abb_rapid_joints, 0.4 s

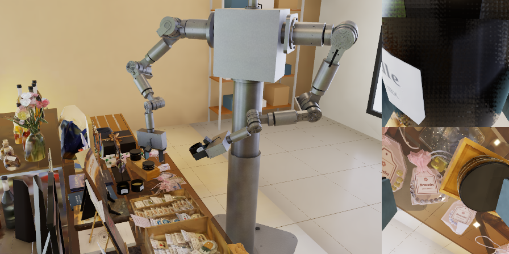R joints 103 -42 7 93 29 -48 -113, 147 -444 124, -5 5 -100, -3 -100 -5, 81. L joints -81 -108 152 -71 -12 28 32, 253 -132 256, 16 -84 -52, -98 -20 1, 63. Torso joints 349. Base. Camera 1574 505 916, -84 -43 -34, -46 89 0
T_ROB_R: MoveAbsJ [102.6,-42.3,7.2,93.3,28.6,-47.7,-112.8], vmax, fine, tool0;
T_ROB_R: g_MoveTo 81.1;
T_ROB_L: MoveAbsJ [-81.2,-107.9,152.0,-71.0,-11.6,27.7,32.3], vmax, fine, tool0;
T_ROB_L: g_MoveTo 63.4;
Set_torso [349.1];
Set_base [0.0,0.0,0.0];

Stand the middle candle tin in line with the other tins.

T_ROB_R: MoveAbsJ [109.4,-46.4,11.8,101.9,41.0,-58.9,-105.3], vmax, fine, tool0;
T_ROB_R: g_MoveTo 81.7;
T_ROB_L: g_MoveTo 54.2;
